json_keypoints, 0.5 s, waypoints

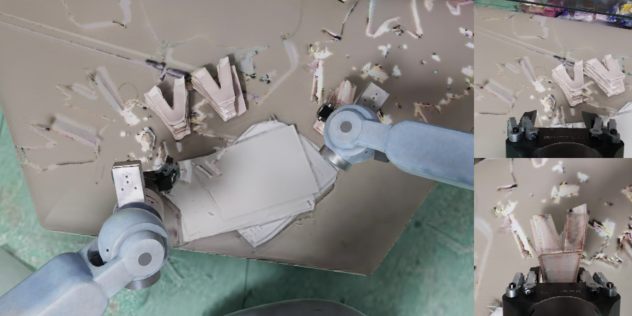R 519 -223 42, 37 -14 -92, -71 -68 -18, 47. L 471 167 181, 61 -6 -79, -9 -100 0, 71. Camera 172 63 1208, 25 -5 -97, -20 -98 0
{"right": {"points": [474.4, -205.8, 151.9, 542.3, -199.9, 47.6, 494.8, -245.5, 35.6]}, "left": {"points": [397.8, 173.5, 275.5, 467.2, 121.6, 180.9, 475.3, 212.1, 180.8]}}

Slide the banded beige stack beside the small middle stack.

{"right": {"points": [551.5, -167.8, 151.9, 599.7, -147.2, 43.4, 595.1, -168.3, 39.6]}, "left": {"points": [397.8, 173.7, 275.4, 467.2, 121.3, 180.8, 475.4, 212.6, 180.7]}}
